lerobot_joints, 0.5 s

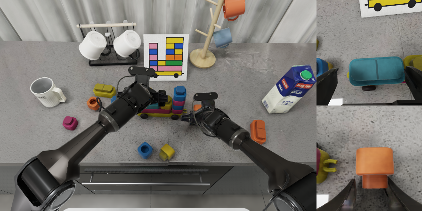R joints 25 95 -62 -27 33 47, 387 -162 26, 57 0 -82, 0 -100 0, 38. L joints -44 106 -100 25 60 -44, 409 43 124, 59 -2 -80, -6 -100 -2, 81. Camera -3 5 697, 55 -1 -84, 0 -100 1
{"right_j1.pos": 24.7, "right_j2.pos": 95.0, "right_j3.pos": -62.1, "right_j4.pos": -27.1, "right_j5.pos": 32.9, "right_j6.pos": 46.5, "right_grip.pos": 39, "left_j1.pos": -43.5, "left_j2.pos": 106.0, "left_j3.pos": -100.4, "left_j4.pos": 25.4, "left_j5.pos": 59.6, "left_j6.pos": -44.4, "left_grip.pos": 82}

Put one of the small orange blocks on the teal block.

{"right_j1.pos": 24.2, "right_j2.pos": 95.3, "right_j3.pos": -61.5, "right_j4.pos": -28.0, "right_j5.pos": 31.9, "right_j6.pos": 46.8, "right_grip.pos": 38, "left_j1.pos": -28.4, "left_j2.pos": 101.3, "left_j3.pos": -97.1, "left_j4.pos": 7.1, "left_j5.pos": 59.0, "left_j6.pos": -13.6, "left_grip.pos": 65}
